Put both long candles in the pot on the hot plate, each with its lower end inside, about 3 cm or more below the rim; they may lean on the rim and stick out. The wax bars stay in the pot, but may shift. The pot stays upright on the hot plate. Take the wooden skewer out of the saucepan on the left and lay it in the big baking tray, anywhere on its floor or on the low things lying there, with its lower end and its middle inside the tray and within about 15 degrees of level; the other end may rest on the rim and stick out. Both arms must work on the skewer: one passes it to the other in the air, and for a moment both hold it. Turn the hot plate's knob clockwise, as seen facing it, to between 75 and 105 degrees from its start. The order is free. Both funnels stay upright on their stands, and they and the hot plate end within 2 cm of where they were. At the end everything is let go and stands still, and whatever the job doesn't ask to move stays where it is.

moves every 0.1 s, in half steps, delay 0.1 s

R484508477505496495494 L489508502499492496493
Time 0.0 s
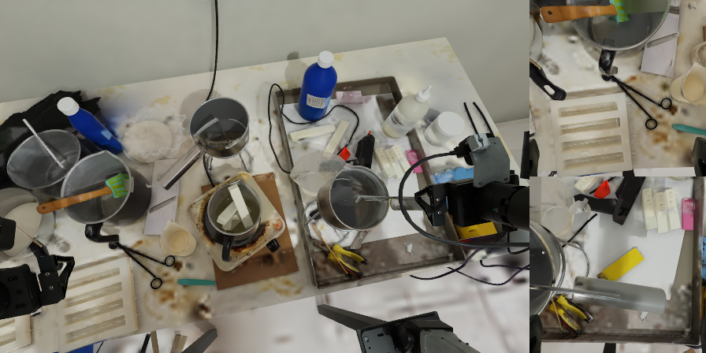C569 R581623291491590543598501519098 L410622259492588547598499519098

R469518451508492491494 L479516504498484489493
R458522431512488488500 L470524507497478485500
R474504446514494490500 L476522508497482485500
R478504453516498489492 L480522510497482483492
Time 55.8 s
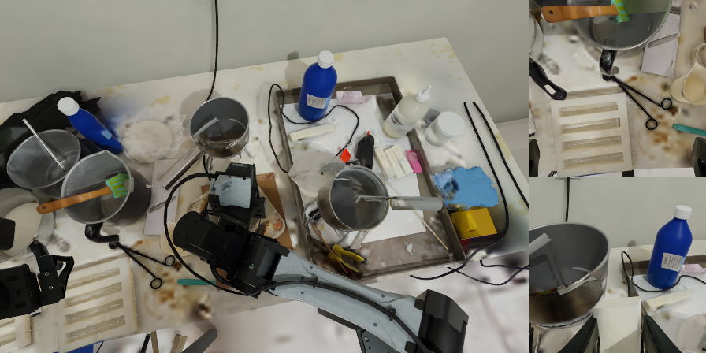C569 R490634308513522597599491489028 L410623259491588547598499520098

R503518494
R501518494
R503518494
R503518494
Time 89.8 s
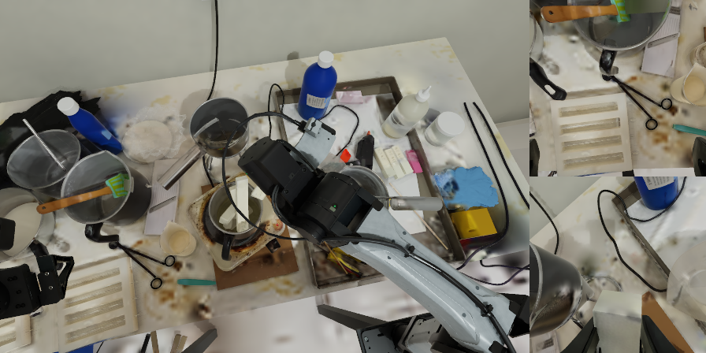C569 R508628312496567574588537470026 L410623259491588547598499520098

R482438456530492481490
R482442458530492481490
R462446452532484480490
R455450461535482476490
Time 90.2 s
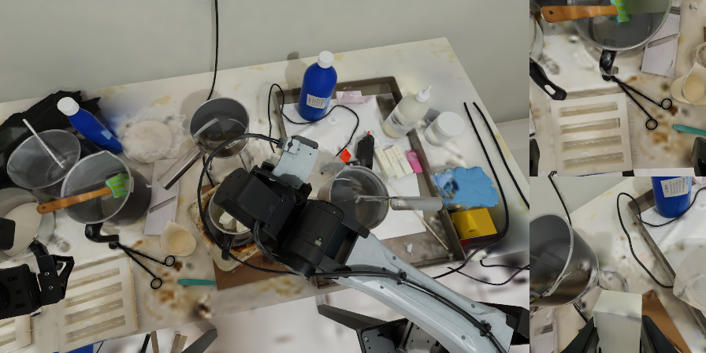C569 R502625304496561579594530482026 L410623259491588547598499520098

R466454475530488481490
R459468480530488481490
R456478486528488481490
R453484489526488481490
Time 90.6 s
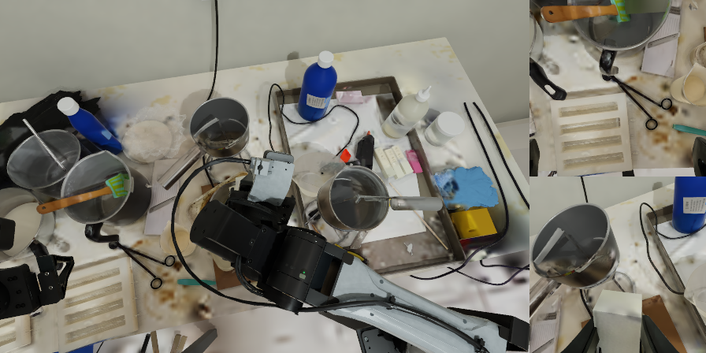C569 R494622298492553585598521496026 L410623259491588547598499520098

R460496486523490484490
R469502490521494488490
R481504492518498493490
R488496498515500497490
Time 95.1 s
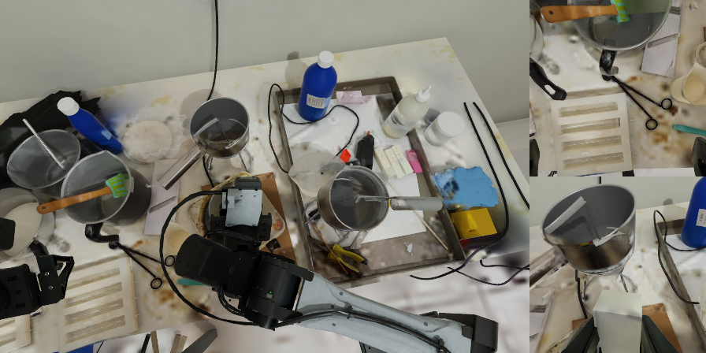C569 R487633294492543590600508505026 L410623259491588547598499520098

R491506494503500507490
R491506494503500507490
R493504495503500507490
R494504497503500507490
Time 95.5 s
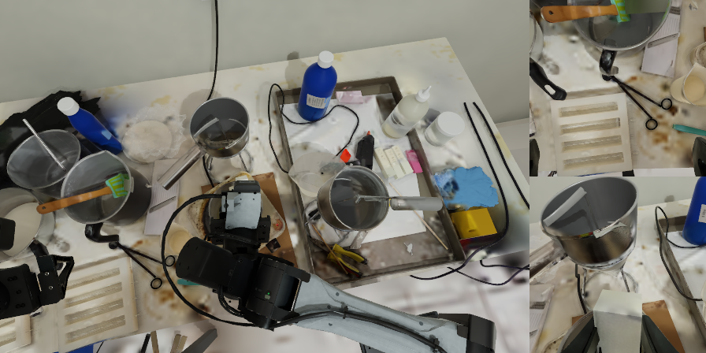C569 R487635294492543590600508506026 L410623259491588547598499520098

R495506495503500507490
R493504495503502507490
R493500495502502509490
R493502495502502509490
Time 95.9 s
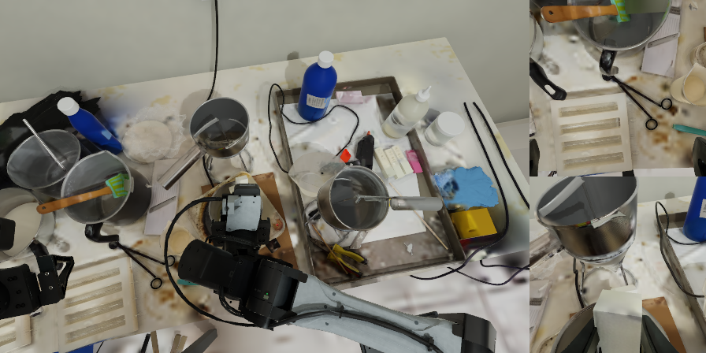C569 R487638293492544590600508506025 L410623259491588547598499520098

R495508495503502507490
R494508497503502505490
R495508495
R495510495
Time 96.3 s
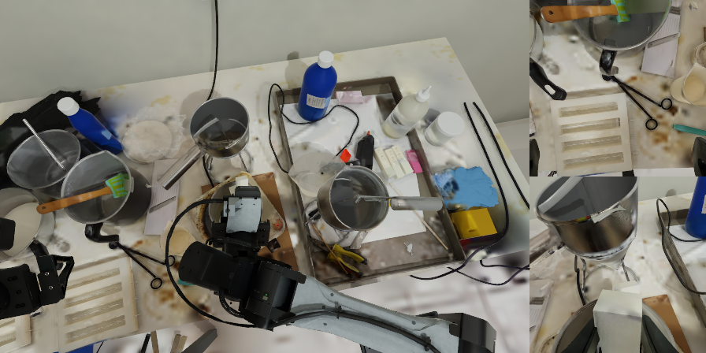C569 R487640293491544590599509505025 L410623259491588547598499520098

R495512495
R497514495
R495514495
R497514493
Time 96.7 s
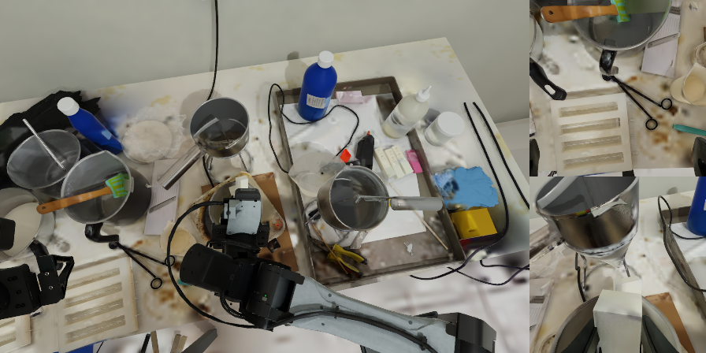C569 R486642293491543590599510505025 L410623259491588547598499520098

R495516493
R495518493
R497518493
R497522493
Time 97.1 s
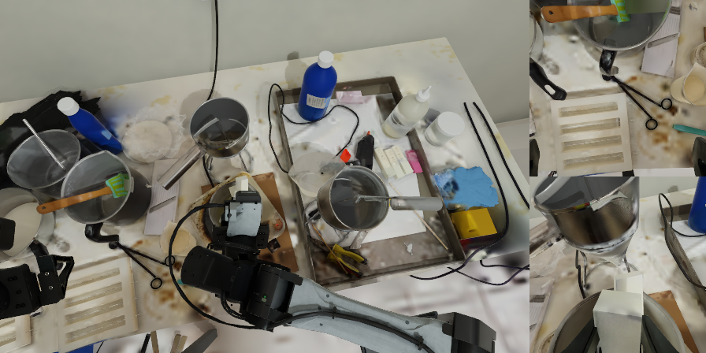C569 R486643292490543590599511505025 L410623259491588547598499520098

R495524493
R495524493
R495528493
R496532491
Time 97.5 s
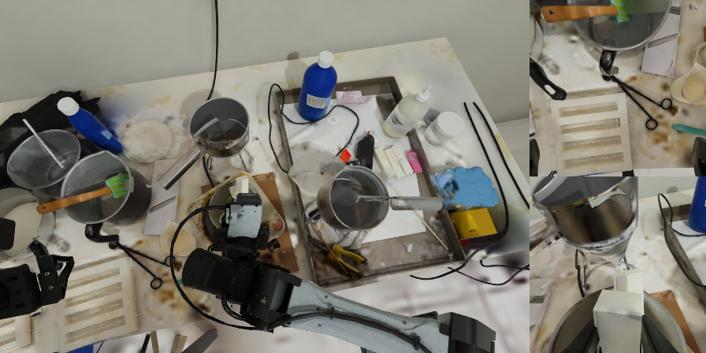C569 R486644292491541591599512505025 L410623259491588547598499520098

R500500500500500500490
R500500500
hold
hold
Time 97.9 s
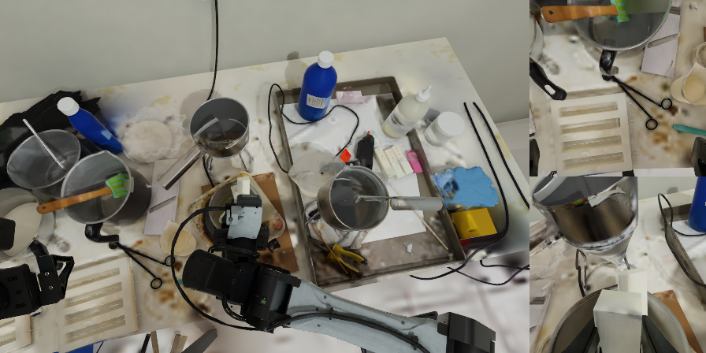C569 R486645292491541591599513504025 L410623259491588547598499520098

R500500500500500500523
R500500500500500500523
R500500500500500500520
hold
hold
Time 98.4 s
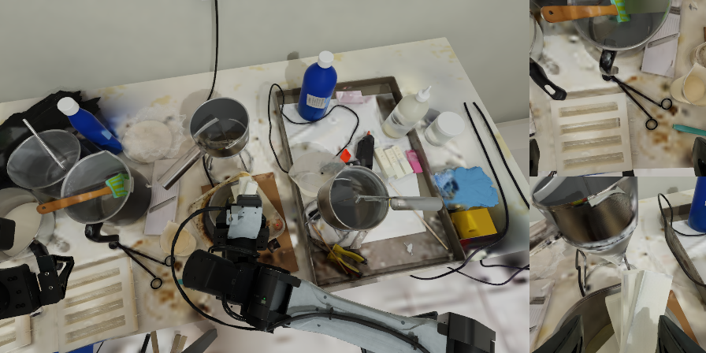C569 R486645292491541591599513504047 L410623259491588547598499520098

hold
R501484486
R501466472
R512446459
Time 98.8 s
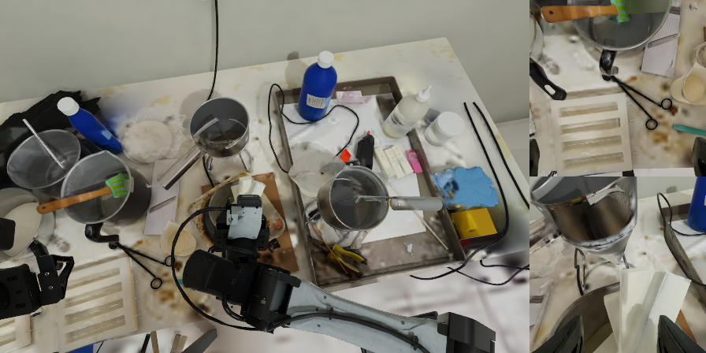C569 R486645291491541591599511505047 L410623259491588547598499520098

R520426457
R552414463503504505500
R575412471504506503500
R596412476504506501500
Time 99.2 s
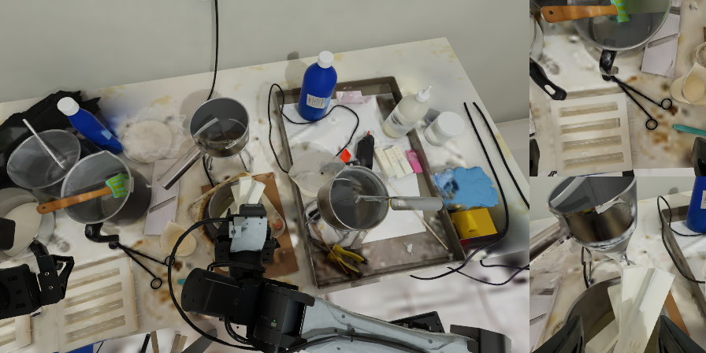C569 R489636284488542590599513507047 L410623259491588547598499520098

R606414475504506499500
R611422474503504494500
R611432474502504490500
R577464482502504488500
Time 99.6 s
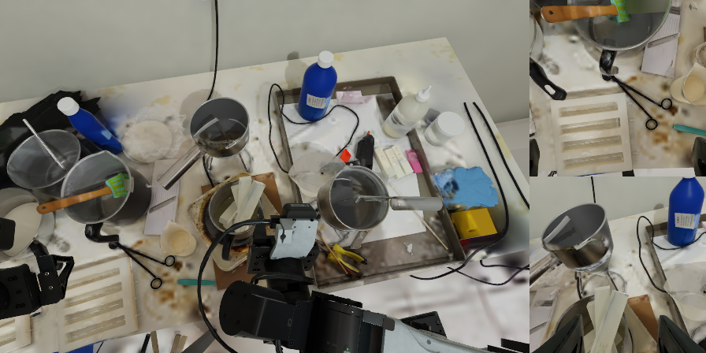C569 R505619281487541590598518506047 L410623259491588547598499520098

R540490491500504488500
R513508498500504490500
R500512500501502492500
R496508501
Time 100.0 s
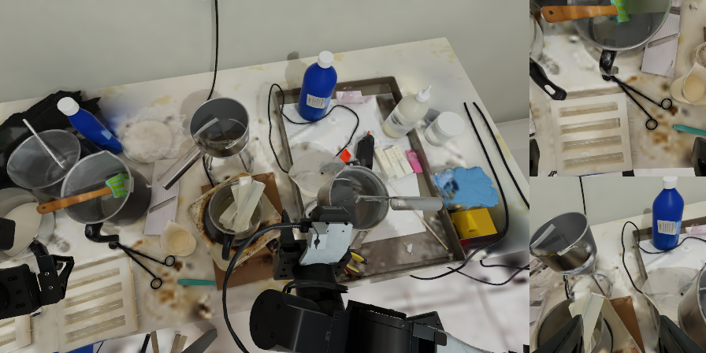C569 R513615279489541590599515505047 L410623259491588547598499520098

R494508501
R494508501
R496506501
R498504502
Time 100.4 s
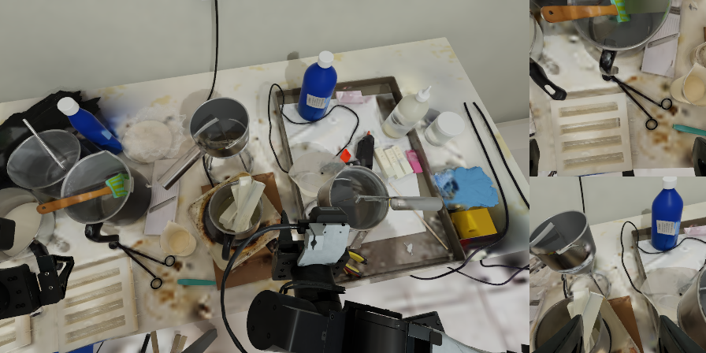C569 R513616279490541591599513505047 L410623259491588547598499520098

hold
hold
hold
hold
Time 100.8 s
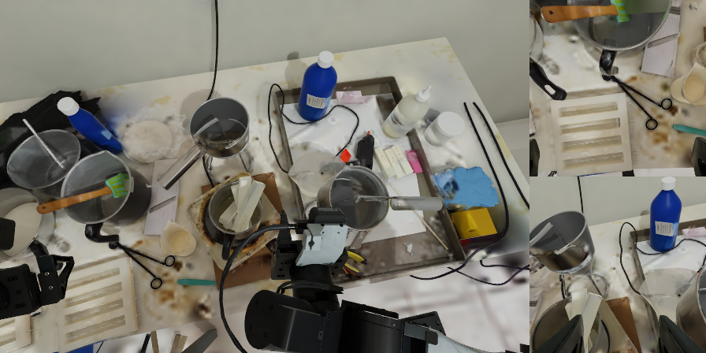C569 R513616279490540591599513505047 L410623259491588547598499520098

hold
hold
hold
hold
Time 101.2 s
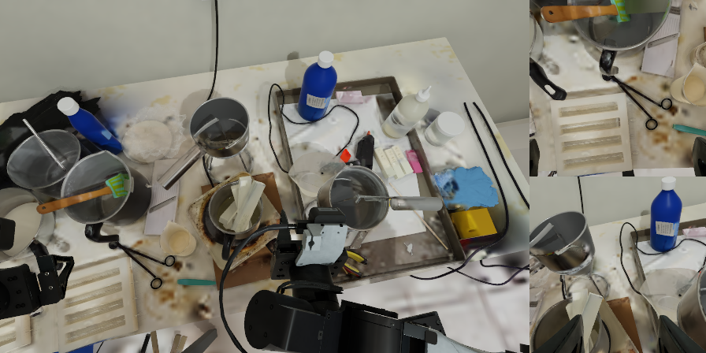C569 R512616279490540591599513505047 L410623259491588547598499520098

hold
hold
hold
hold
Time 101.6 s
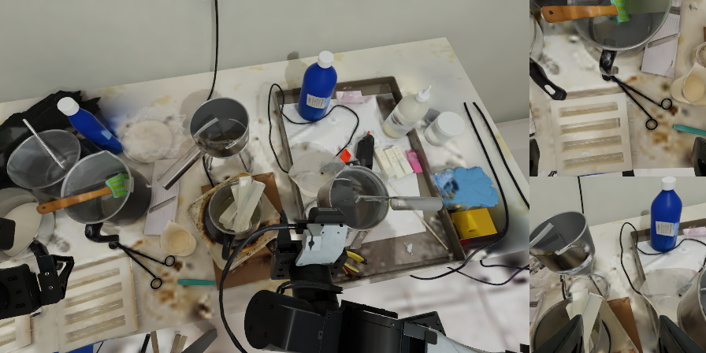C569 R512616279490540591599513505047 L410623259491588547598499520098

hold
hold
hold
hold
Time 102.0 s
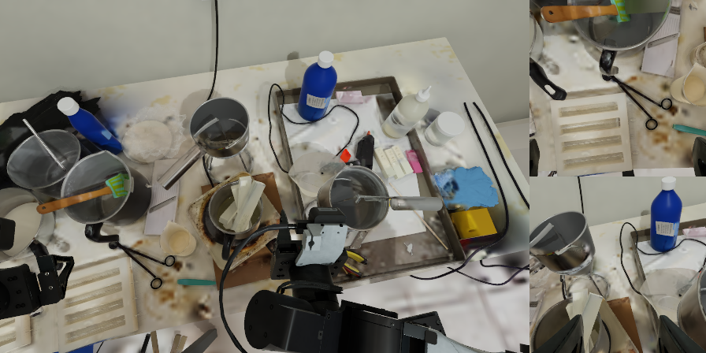C569 R512616279490540591599513505047 L410623259491588547598499520098

done
